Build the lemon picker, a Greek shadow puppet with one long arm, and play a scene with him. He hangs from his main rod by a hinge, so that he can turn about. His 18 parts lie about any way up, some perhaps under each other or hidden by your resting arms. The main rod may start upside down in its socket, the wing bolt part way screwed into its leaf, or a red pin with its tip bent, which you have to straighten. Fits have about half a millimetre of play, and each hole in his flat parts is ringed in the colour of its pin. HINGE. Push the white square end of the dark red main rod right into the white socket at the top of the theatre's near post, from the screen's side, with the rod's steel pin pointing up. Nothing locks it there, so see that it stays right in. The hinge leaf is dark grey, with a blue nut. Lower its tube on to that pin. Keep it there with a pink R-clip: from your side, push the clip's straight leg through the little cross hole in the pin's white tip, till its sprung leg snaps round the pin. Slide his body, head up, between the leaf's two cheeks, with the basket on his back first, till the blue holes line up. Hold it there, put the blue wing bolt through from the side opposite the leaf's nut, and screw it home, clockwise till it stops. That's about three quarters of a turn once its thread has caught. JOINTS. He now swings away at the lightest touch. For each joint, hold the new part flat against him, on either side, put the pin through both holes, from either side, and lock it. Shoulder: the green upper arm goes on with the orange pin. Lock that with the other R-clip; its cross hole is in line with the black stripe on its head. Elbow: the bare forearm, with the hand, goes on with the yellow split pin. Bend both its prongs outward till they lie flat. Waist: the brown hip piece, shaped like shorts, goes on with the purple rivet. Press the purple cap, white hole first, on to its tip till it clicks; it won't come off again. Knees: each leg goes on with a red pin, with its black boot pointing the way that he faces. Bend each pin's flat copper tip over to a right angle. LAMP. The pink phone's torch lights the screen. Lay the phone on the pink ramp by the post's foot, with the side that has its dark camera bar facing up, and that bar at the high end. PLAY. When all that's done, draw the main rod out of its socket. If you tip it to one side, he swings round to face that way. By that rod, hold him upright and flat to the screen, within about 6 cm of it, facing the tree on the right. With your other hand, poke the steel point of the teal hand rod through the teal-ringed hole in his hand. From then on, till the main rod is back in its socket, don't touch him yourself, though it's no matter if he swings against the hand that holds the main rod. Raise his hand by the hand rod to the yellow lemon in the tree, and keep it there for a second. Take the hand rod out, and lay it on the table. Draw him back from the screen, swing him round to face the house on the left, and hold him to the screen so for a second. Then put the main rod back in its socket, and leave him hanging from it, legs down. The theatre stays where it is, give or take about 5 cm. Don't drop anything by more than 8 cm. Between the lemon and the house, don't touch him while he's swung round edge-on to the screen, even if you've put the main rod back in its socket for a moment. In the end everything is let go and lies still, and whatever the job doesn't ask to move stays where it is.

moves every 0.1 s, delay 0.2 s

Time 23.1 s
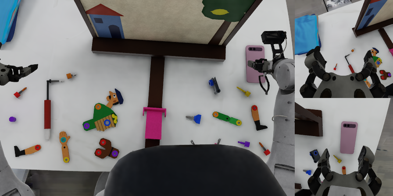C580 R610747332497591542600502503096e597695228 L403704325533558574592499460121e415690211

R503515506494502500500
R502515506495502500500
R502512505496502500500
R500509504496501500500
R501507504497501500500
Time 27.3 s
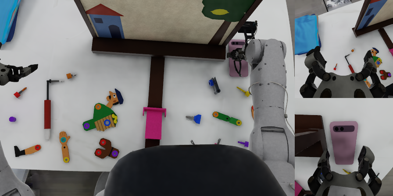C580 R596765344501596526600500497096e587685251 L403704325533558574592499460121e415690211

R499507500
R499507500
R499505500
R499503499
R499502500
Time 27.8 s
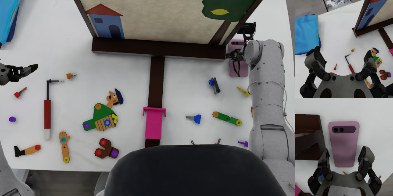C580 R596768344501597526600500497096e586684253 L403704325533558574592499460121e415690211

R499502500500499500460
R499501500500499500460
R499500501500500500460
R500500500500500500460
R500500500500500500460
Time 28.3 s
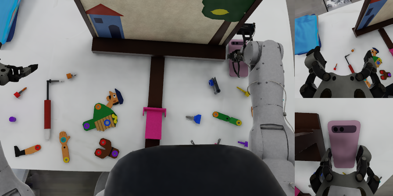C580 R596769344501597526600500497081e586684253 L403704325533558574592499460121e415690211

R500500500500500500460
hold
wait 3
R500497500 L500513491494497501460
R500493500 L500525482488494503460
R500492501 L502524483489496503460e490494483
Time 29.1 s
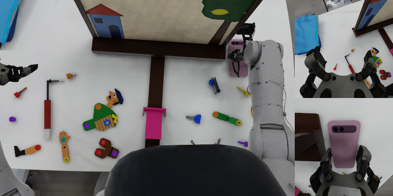C580 R596769344501597526600500497081e586684253 L403705325532559574592498461115e415690210

R502484500 L503524483489496502460e486492483
R503476498501499500490 L501530478486495503467
R504477500 L503525482488496503482
R508477492504495502490 L502522484489496503495
R511475483505490505490 L502525482488495503500e488492491
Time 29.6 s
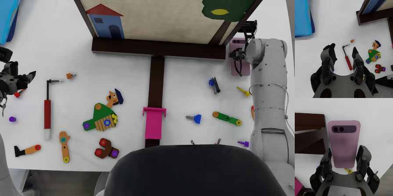C580 R596762343500597526600500499081e588686249 L403718316522575562596495472047e412688204

R517477481505491503490 L503525482489496502500e484489490
R514478481506490503490 L502527480487496503500
R508478481507488504490 L502529478486494503500
R509483484505491503490 L502524483489496502500e489492498
R500489486505491502490e518500479 L502524483489496502500e485489500
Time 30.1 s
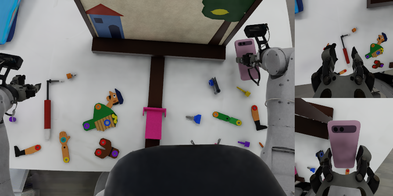C580 R599750336487593534598508518081e596691237 L403731307513588546598494483045e409686201

R489491487506488503490e518500478 L499529478486495504500
R490495488505489501490 L502525481488496503500
R490495488505490502490 L502523484488496502500e489492507
R485493487506487503490 L501527482487494502500e486490509
R490494490505490502490 L499524483489496503500
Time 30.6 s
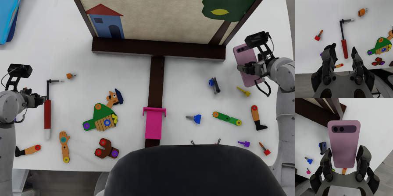C580 R596745330476589538593510535081e602692228 L403743298506596528600496492045e406684201

R489494490505490503490e514496485 L501524482488496503500
R486492488507488504490e515495484 L501526480486494503500e494495514
R491495488505490501490 L503523484489496502500e491492513
R487495487505488502490 L499511492495499502500
R481492486507484504490 L500502499
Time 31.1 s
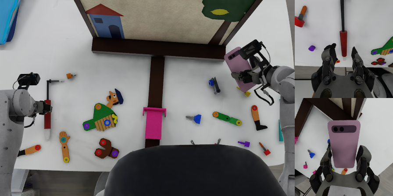C580 R588742324462583541582511556081e607692220 L404756288501600506600499504045e403681206

R480493483506483504490 Le489490504
R480494482505483504490e518488492 Le486486504
R479494483506483504490e521485494 L497500499
R481496481505482503490
R480496482505482503490
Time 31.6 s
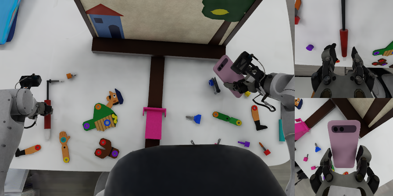C580 R576739316443575535561509579081e613688215 L404759287499600502600501505045e398677209

R479495484506483504490 Le487486505
R481496483505482503490 Le485483506
R484498481504481501490e534456520 L497500499
R485499482504481500490
R484498484504482500490
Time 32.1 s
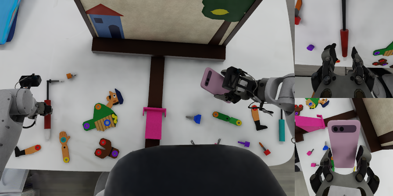C580 R563736306428566521531503595081e624677218 L403759287499600502600501505045e395674210

R482496485504482502490 Le489487505
R481495485504481502490 Le488485506
R481496486505482502490 L497500499
R480495487505482503490
R477498487504481502490
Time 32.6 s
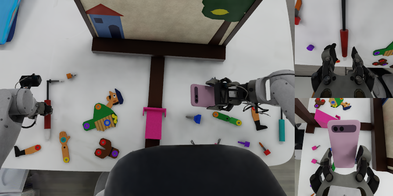C580 R553736296422562499496497600081e630664230 L404759287499600502600501505045e393671211

R477500488503481500490
R476501489503481500490 Le492489505
R476502490503481500490 Le492489505
R476502489503481500490
R475502489503481500490
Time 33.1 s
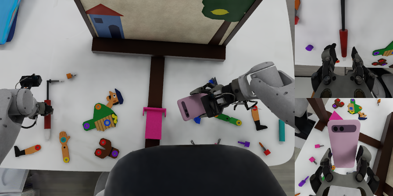C580 R542737288425562476463491592081e625660243 L404759287499600502600501505045e391669212

R475503489503481500490e476491532
R475503489503481500490e473488534
R478504490503480498490 Le494491504
R477504490503480498490 Le494491505
R475506490503481498490
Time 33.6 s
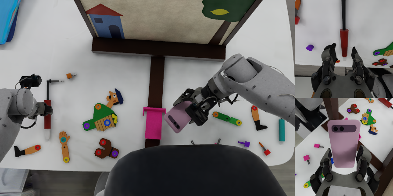C580 R531740281438564455433487573081e613658257 L404759287499600502600501505045e391668212

R475507491503481498490e458490528
R476508491502481498490e454488527
R478508492503480497490
R480508493503482497490
R481506493502485498490
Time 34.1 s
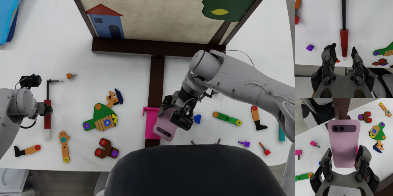C580 R521743275457567440414488549081e596655269 L404759286499600502600501505045e390666213

R484505495502488498490 Le496494503
R490502498501493499490e477493506 Le496493504
R492501499501494500490e480492505
R495503500502494499490
R493502498501494499490
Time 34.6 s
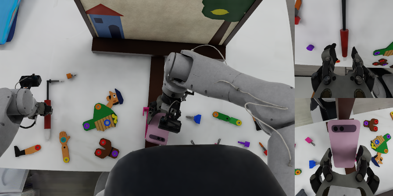C580 R513747272475571434404490526081e578654274 L404759287499600502600501505045e389665214

R493501498501494499490
R492502498501495499490
R492502497500495500490
R494502497500495500490e482495501
R496501498e488494501
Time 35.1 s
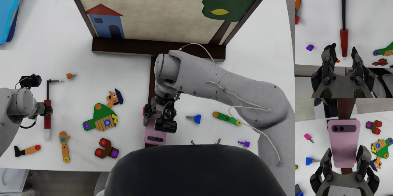C580 R511748271483573433402491515081e570653275 L404759286499600502600501505045e388664214

R500500502
R500499503
R500499502
R499499502
hold
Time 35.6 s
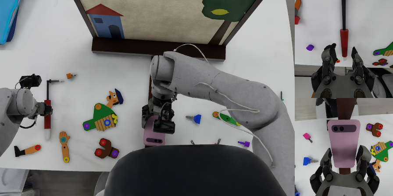C580 R510749270486573433401491512081e566652275 L404759286499600502600501505045e388664214

hold
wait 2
R499505499 L501508499
R498509498 L501514498
R499508496 L501513497
R499506496 L501511499
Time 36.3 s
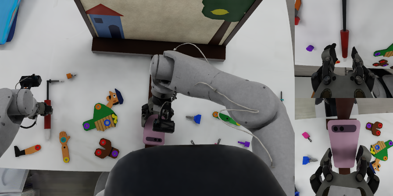C580 R509750271485573433401491512081e566652275 L403761286499600502600501505045e389665214

R499505498 L501510500
R500505498 L501509499
R500504498 L501506499
R500503497 L501506500
R500503497 L501507500
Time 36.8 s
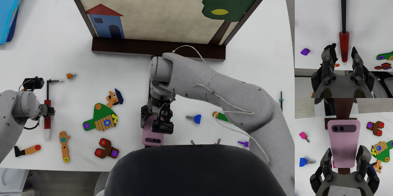C580 R508752270485573433401491512081e564654274 L404766286499600502600501505045e391668215

R500504497e495498500 L500508500
R500503497e494497501 L500506500
R502502500 L501504500
L501503499499500499460
L501503498499500499460
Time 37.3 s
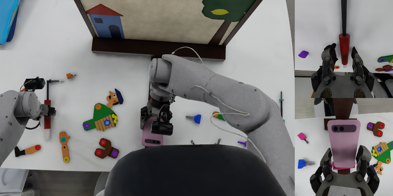C580 R508753269485572433401491512081e563654274 L404768286499600502600501505045e392669215

L503502497499500499470
L503502498500500500475
L503502498500500500475
L503502497499500499475
L502502497
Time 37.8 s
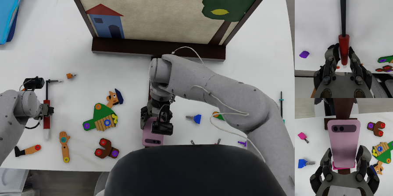C580 R508753269485573433401491512081e563654274 L403768287499600502600501506026e392669216

L502502498
L503502498
L503502498
L502502498
L502502498
L503502498
L503502498
L502502498
L502502498
L503502498
L503502498
L502502498
R500500500499501500516 L502502498
R500500500499501500516 L503502498
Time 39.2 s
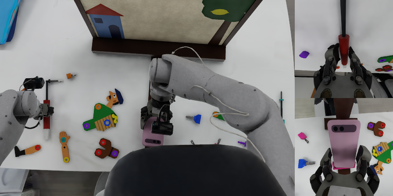C580 R508753269485573433401491512081e563654274 L403768287499600502600501506026e392669216

R500499500500500500513 L503502498
L502502498
L502502498
L503502498
L503502498
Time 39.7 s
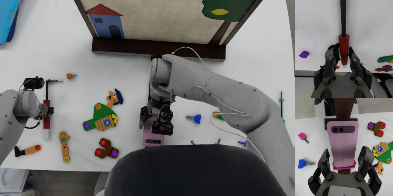C580 R508753269485572433401491512095e563654274 L403768287499600502600501506026e391669216

R502490509 L503488498
R504481518 L503473498
R508484522501505499460 L512470501501501495490
R511490520501510497460 L523475501502501489490
R511494513499510497461 L522483498501501490490
R510497510499511498480 L522484500500500490490
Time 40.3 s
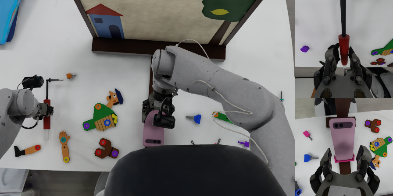C580 R510748274484573433401492515083e564651275 L406760286503600501600497505026e389665214

R511501508500514497491 L529483500500500487490
R512501506500512497500 L525485501501500489490
R512500506499512497500e516491501 L524485501501500488490
R512500508499515496500e517490501 L529483501501501486490
R515502507500512495500 L524486501501500489490
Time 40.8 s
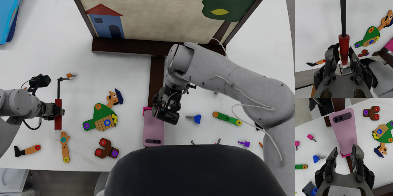C580 R515747279472573438408498538043e574649276 L422752285527596502596473505026e388664212

R514501506500512496500 L525486501500500488490
R512500507500514497500 L529483501500501486490e500500501
R511500506499512497500e514491500 L524486502501500489490e499499501
R512500506499512497500e511488500 L523486502501500489490
R516501508500513495500 L530483501500501486490
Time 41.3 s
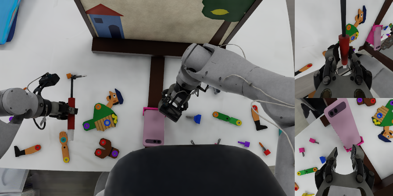C580 R520748283464575445418503558043e583647275 L435745285548588502588452504026e389665210

R514501506500512496500 L524486501500500489490
R513500506500512497500 L524486502501500489490
R512499506499514497500e511487499 L529483502501500486490
R512500506499512497500e505485501 L525486500500500488490
R515501506500511495500 L524486500500500488490e502503502
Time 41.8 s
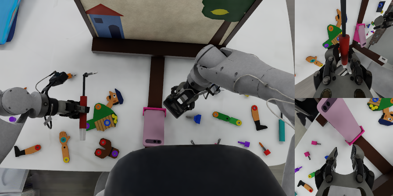C580 R526748287455577454437509577043e591643274 L450737286567574502574433503026e391668210

R514501506500513496500 L529483501501500486490e503504503
R514501505500512497500 L524487499500501489490
R513501506499512496500e507489498 L526487499500501489490
R513500507499514496500e506487498 L530484499501501487490
R514501506500511496500 L528485499501500488490
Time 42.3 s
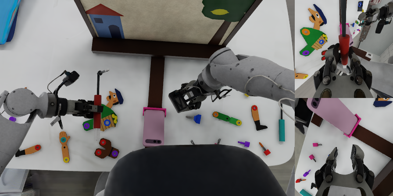C580 R532748290452580464454512588043e596638273 L463730285581559502558419502026e393671210

R514500504500511496500 L527486498500500488490
R513501506500513496500 L531485497500501487490
R512500506499512497500 L529486497500501488490
R513501505499512497500 L529485497500500488490e509508502
R513501506500513496500 L531484496500500487490e510509502
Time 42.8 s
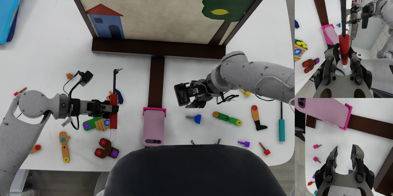C580 R538748294450583476480516597043e601633271 L479722284593537501537407501025e399678210

R513501505500512496500 L530486495500501488490
R512500505499512497500 L530486495501501488490
R512501506499513497500 L531485495501500487490
R512502506500513496500 L533485494500500487490
R512501505500512496500 L533486493499501488490
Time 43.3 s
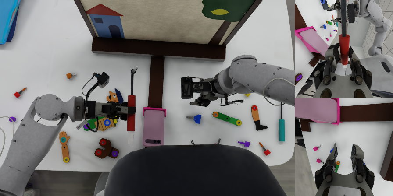C580 R544749298450586487504517598043e606631269 L495714282599515501515401500025e406684210

R511501504499512497500 L533486492500501488490
R511501505499512497500 L533485492500500488490
R508501502500507498500 L520490495500500492490
R510501504500510497500e510502494 L506497498
R514503508499517495500
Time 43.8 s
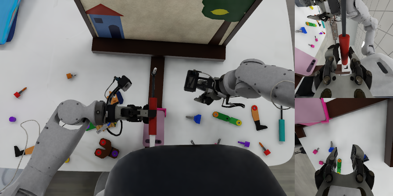C580 R549749301454589497526517595043e609629267 L511707279600494500494400500025e415690210

R514503508499519496500
R514504507499518496500
R514504508499519495500
R513504509499519495500
R511504507499518495500e507508495
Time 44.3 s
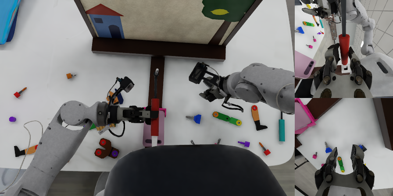C580 R556751305461592508552514584043e613629264 L512707279600492500492400500025e416691210

R512505507499518495500e507510495
R510506506499519496500
R510507507499519496500
R504505502499510498500
R504505503499508498500
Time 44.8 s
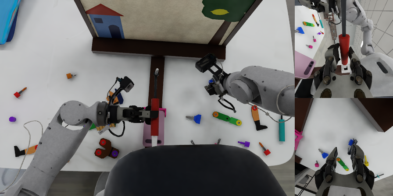C580 R563753311478595520582507557043e615632263 L512707279600492500492400500025e416691210

R506506505499512497500
R505506505500511497500
R502504502500506498500
R501503502499505499500
R503504504499507498500
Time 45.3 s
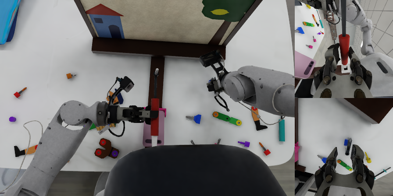C580 R566755313486596523591504541043e614635263 L512707279600492500492400500025e416691210

R504505504500508498500
R503505503500508498500e499510499
R502504502500507498500 Le496498503
R500503500499503500500 Le496498503
L501502499
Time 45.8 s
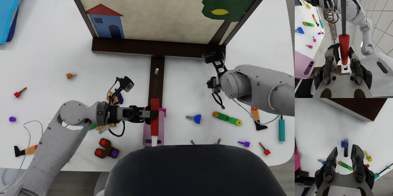C580 R568757315492597524596500529043e613637264 L512707279600492500492400500025e416691210

L501501499
hold
hold
hold
hold
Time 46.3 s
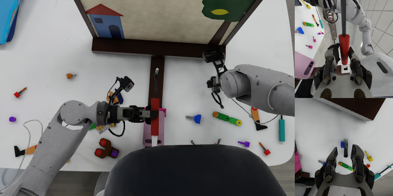C580 R568757316493597523596500527043e614639263 L512707279600492500492400500025e416690210

hold
Re507511493
Re514522485
Re516527481
R502501499e514530479
R504501499e513533476
R508502497e511536474
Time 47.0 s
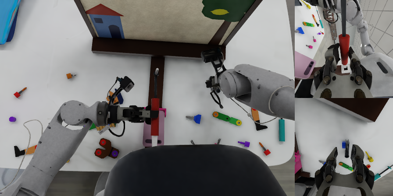C580 R567757316492597524596501528043e617644260 L512707279600492500492400500025e416690210

R511502498500502498500e509537472
R512500500500502497500e507540470
R512499501501502498500e503545467
R511499501e500550463
R514499501500503498500e496554460
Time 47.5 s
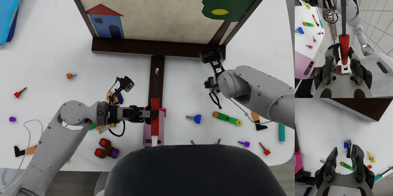C580 R565757315491597523596502528043e620656252 L512707279600492500492400500025e416690210

R518499501500503497500e492558456
R521500502500504496500e487562453
R525500501500505496500e482565450
R530501500500506495500e477567448
R536503499500507494500e480559451
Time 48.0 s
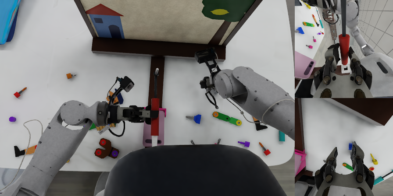C580 R561757315488597523595504531043e619665248 L512707279600492500492400500025e416690210

R541504498499508493500e483551455
R545505497499509493500e487542459
R547506496498510493500e490534464
R548507495498510492500
R547507495498509493500
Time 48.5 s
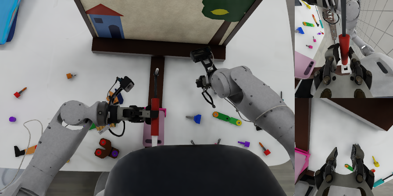C580 R556756317485596524594506535043e615675242 L512707279600492500492400500025e416690210

R543504498499507493500e497516478
R539502500499507493500e496516480
R537504497498507494500
R540504497499507493500
R542504498499508492500
